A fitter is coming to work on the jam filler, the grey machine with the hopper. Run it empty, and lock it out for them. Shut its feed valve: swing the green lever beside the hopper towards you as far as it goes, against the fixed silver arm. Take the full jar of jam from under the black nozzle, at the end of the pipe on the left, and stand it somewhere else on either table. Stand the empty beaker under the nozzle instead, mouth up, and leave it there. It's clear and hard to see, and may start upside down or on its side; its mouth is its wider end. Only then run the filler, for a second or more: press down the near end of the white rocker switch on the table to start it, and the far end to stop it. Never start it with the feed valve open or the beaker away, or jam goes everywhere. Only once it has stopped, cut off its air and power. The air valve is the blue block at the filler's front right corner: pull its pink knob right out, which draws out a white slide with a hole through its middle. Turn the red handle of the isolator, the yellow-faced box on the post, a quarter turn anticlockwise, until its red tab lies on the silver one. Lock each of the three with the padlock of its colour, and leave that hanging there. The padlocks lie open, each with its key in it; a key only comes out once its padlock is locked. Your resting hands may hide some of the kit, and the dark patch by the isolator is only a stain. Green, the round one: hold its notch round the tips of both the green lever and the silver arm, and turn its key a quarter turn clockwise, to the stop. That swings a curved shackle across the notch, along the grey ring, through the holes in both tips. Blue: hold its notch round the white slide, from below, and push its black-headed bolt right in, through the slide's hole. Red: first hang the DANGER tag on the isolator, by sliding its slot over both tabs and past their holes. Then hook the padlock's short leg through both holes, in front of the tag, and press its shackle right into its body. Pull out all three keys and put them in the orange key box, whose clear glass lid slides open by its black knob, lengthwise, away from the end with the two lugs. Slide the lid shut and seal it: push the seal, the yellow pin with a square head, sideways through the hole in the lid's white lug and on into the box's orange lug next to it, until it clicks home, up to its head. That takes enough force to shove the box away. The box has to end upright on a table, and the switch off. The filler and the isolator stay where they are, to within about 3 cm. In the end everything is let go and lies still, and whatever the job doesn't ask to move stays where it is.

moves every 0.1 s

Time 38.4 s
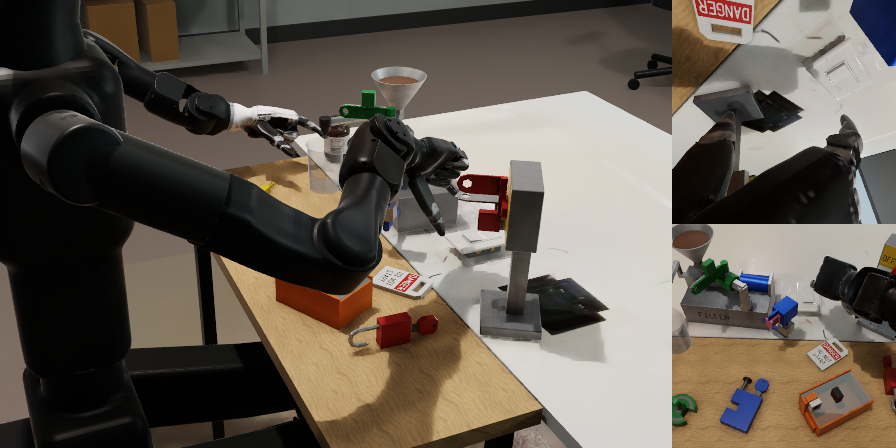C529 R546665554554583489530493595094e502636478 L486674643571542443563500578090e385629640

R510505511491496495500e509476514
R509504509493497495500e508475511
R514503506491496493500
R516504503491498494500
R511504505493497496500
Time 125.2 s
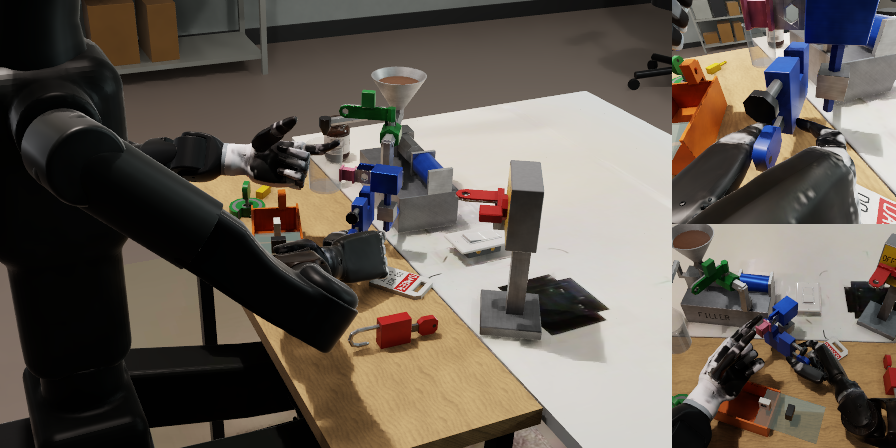C529 R509679565496528596600506502022e494650467 L492638574562435456578554531075e394668611

R504493511
R503492509
R502492507
R502492505
R502493504
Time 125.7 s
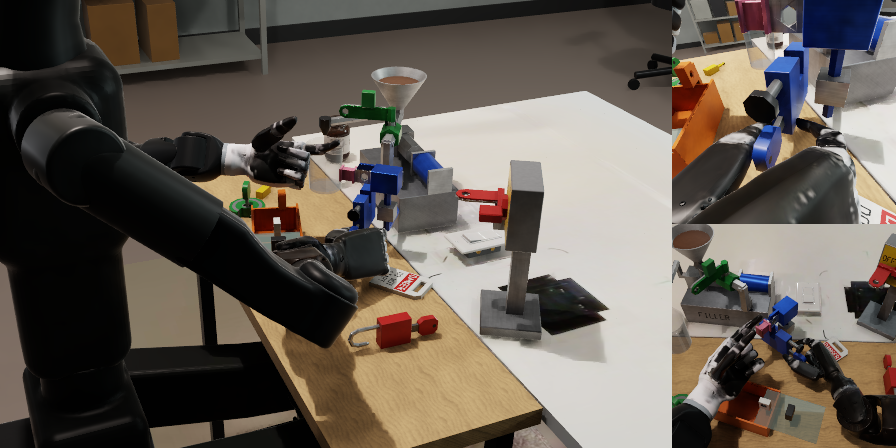C529 R510679567496528596600506502022e494650469 L492638574562435456578554531075e394668611

R502493503e499501499
R501493503e499501499
R501494502
R500496502
R500497501
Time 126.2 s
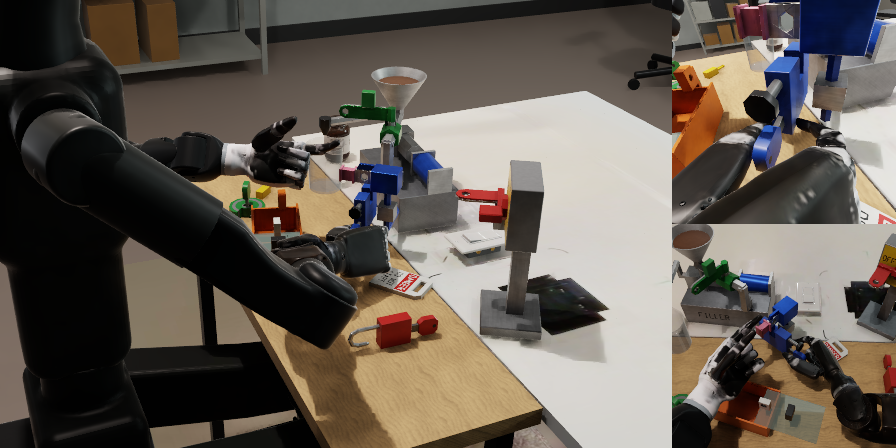C529 R510678567496527596600506503022e494651469 L492638574562435456578554531075e394668611

R500497501
R500497501
hold
hold
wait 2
R499499500501501499490
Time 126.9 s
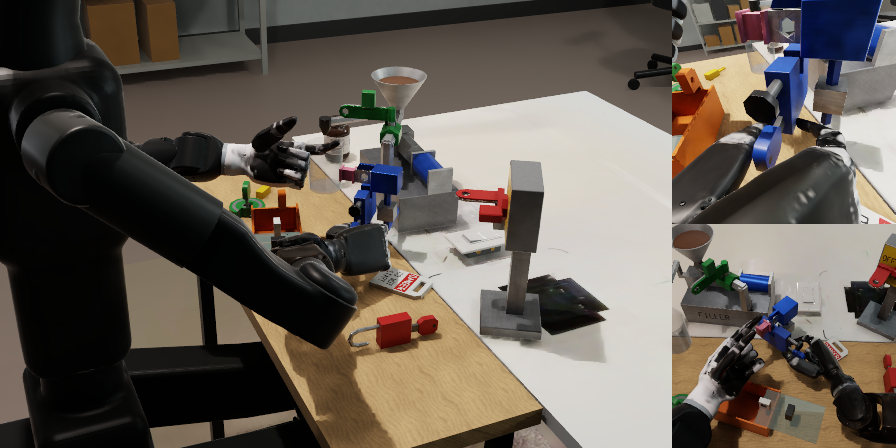C529 R510677568496526596600505503022e494651469 L492638574562435456578554531075e394668611

R497499499502502498490
R498497498502502499490
R500496498
R501495498
R502495498
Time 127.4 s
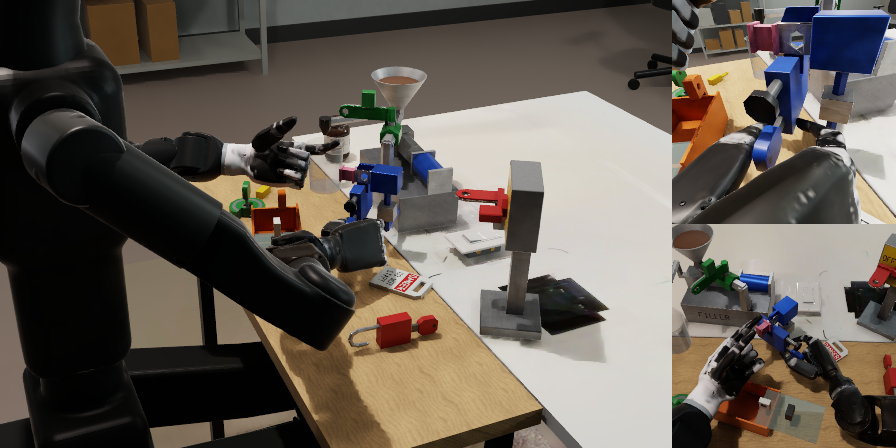C529 R508675568496524597600505503022e494651469 L492638574562435456578554531075e394668611

R502494498e499502498
R503493498e499502498
R502496498
R501502498
R501503498
